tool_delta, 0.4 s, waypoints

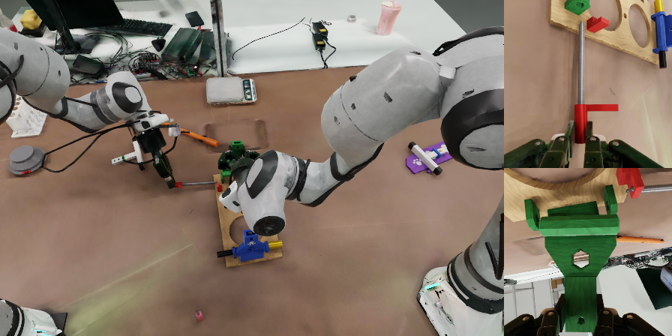R -48 725 640, -23 35 91, -97 -17 -18, 35. L -256 825 590, 37 71 -60, 13 -68 -72, 15. Camera 857, 0 79 62, 100 0 0

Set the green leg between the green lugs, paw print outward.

R504497501508500493466 L500500500500500500485
